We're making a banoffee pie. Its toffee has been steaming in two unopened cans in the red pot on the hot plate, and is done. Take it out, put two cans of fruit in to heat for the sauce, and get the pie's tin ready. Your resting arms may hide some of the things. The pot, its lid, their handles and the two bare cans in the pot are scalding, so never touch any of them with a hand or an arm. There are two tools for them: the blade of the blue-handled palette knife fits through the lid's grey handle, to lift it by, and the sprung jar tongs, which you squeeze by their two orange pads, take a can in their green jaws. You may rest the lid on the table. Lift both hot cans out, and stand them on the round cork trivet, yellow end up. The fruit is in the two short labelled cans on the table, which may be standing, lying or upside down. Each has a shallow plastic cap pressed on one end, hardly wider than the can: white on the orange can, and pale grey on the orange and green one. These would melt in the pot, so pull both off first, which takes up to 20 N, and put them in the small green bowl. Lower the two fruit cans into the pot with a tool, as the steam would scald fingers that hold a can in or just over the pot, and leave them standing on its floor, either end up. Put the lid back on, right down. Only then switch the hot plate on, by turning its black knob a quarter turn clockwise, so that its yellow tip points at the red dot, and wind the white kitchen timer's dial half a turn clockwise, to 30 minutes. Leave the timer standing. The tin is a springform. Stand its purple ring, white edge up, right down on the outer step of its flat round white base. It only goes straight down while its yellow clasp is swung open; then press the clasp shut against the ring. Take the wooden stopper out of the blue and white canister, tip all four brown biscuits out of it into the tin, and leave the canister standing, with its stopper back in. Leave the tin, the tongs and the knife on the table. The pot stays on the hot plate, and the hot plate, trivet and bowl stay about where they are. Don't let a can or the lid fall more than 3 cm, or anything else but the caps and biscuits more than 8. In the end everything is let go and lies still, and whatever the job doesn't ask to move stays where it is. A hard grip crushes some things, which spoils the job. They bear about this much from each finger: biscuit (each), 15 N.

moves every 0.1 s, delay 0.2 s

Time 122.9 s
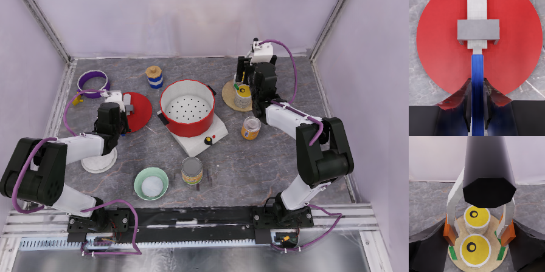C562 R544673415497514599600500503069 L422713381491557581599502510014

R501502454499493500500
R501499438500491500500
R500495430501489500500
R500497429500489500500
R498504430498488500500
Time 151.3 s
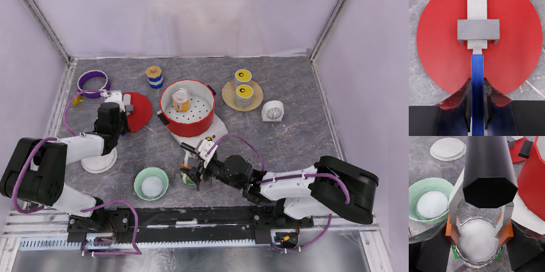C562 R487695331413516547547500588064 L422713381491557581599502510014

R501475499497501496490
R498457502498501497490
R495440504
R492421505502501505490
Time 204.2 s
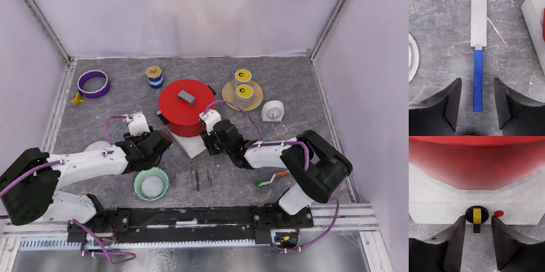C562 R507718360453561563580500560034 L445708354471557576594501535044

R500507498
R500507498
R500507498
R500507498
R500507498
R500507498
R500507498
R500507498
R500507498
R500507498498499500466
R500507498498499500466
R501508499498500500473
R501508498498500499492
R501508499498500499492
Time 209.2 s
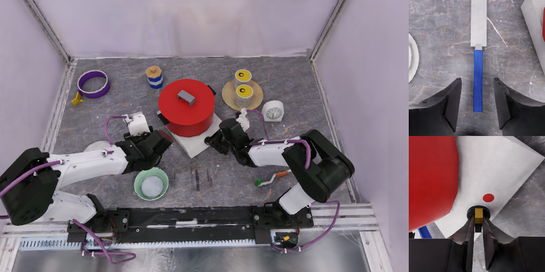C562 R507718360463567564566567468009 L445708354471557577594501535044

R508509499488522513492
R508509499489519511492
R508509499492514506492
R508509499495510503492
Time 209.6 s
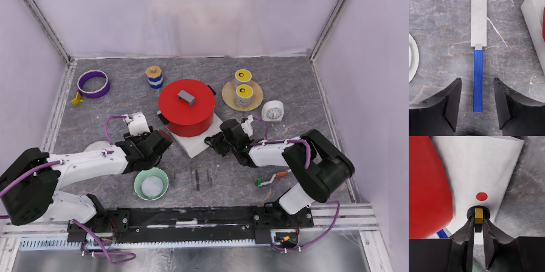C562 R507718360465569563546571447009 L445708354471557577594501535044

R507509499497507501492
R507508499498505499492
R507508499498504499492
R508508499498504498492
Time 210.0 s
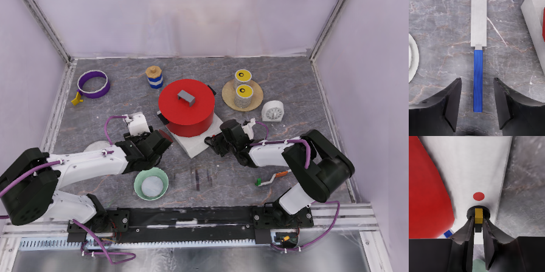C562 R507718360466570562541571442009 L445708354471557577594501535044

R507508499498504498492
R508508499498504498492
R507508499499503498492
R508509499499503498492
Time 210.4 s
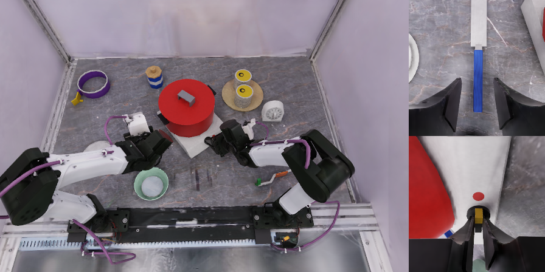C562 R507718360466570562540571442009 L445708354471557577594501535044

R507508499499503498492
R507508499499503498492
R507508499499503498492
R507508499499503498518
R508508499499503498518
R508509499499503498516
R510514495496503496500
R510514495496503496500
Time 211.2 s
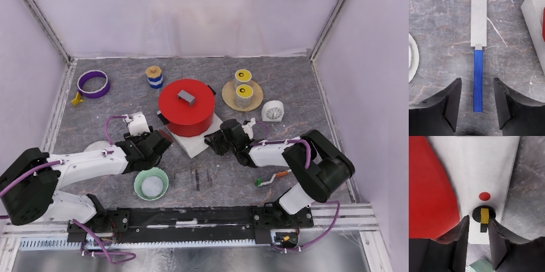C562 R506717361465568564538573443025 L445708354471557577594501535044

R510514495496503496500
R510515495496503495500
R510514495496503495500
R510514495496503495500
R510514495496503496500
R510514495496503495500
R510514495496503495500
R510514495496503495500
R510514495496503495500
R510514495496503496500
R510514495496503496500
R510514495496503495500
R510514495496503495500
R510514495496503495500
R510514495496503495500
R513513490495503495500
R516512485494503494500
R521507475494503493500
R525501465493502492500
R527490459493496491500
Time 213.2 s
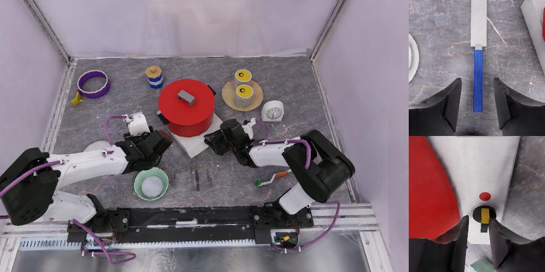C562 R507717361466569564538572443026 L445708354471557577594501535044

R527483459493491489500
R529490466490484485500
R530499472488479481500
R533500485486476480540
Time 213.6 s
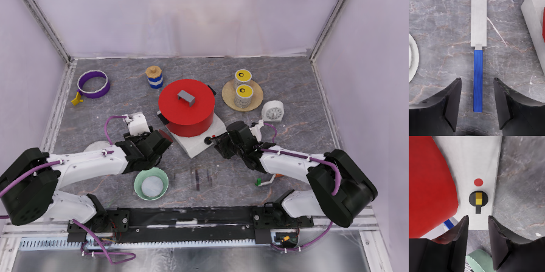C562 R513711354468570563542571443026 L445708354471557577594501535044

R531496491487474481540
R532493496487472482540
R534494497486472482523
R537494500486471482519
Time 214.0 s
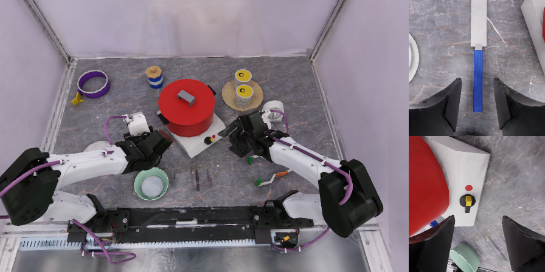C562 R525706357472580553562557447068 L445708354471557577594501535044

R538492503486472482510
R540491507486472483500
R541491509486472483500
R544493511486472483500
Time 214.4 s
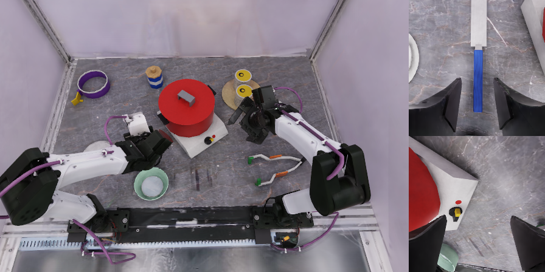C562 R536703365478587543578543455087 L445708354471557577594501535044

R545494511485472484500
R547496513485473484500
R548497514485474484500
R549501515486475484500
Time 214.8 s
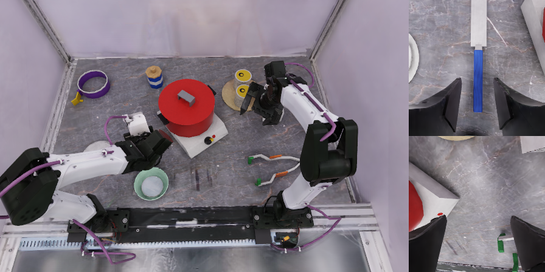C562 R549700378485593533592526469087 L445708354471557577594501535044

R551504515486475483500
R544507511487479486500
R537507508489483488500
R522504496490488492500
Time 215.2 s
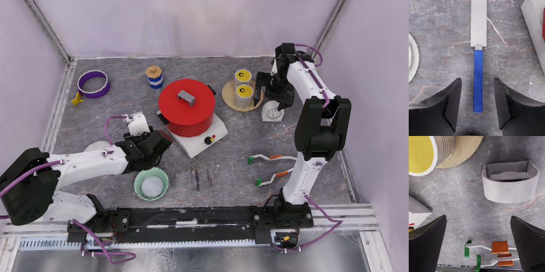C562 R564700391493597525599510486087 L445708354471557577594501535044

R510500489492492495500
R502496485493495498500
R499495485494496499500
R498495487495497500500
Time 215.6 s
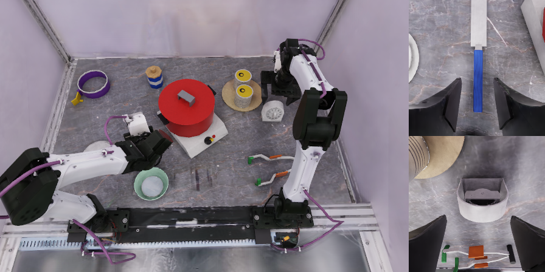C562 R571703395499598520600502496087 L445708354471557577594501535044

R498496488495498500500
R498496489496498500500
R498496492
R498497495
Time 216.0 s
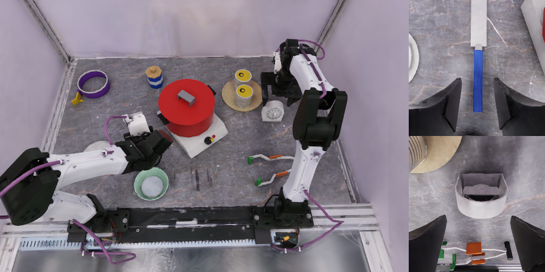C562 R572702393499598517600501498087 L445708354471557577594501535044

R498497498
R499497500
R499497501
R500497502
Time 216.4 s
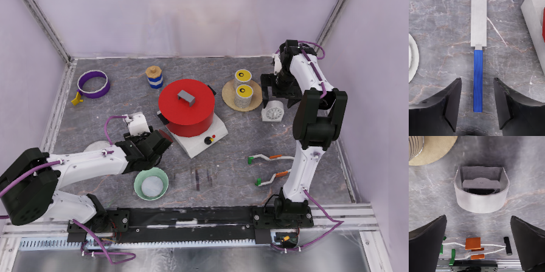C562 R572702391499599514600501499087 L445708354471557577594501535044

R500497502
R500497502
R500497502
R500498502
R500497502
R500498502
R499498502
R502502503
R504506505502501500500
R504518506
R502528506
R502530503
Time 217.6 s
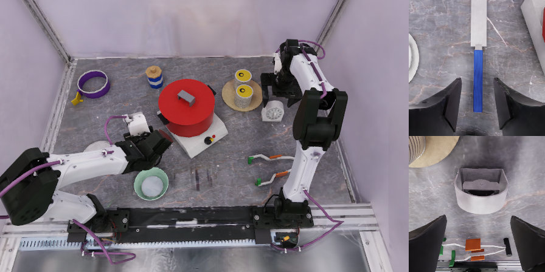C562 R572702392499599516600501499087 L445708354471557577594501535044

R502534500
R502535499496501500500
R502536497495501500500
R502538495494501501500
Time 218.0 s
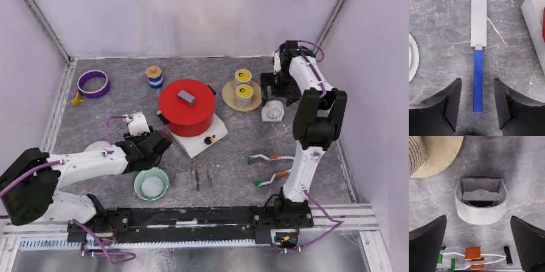C562 R572705395499598521600501499087 L445708354471557577594501535044

R502538494493501501500
R502537494493501501500
R502536493493501501500
R501535492493501501500
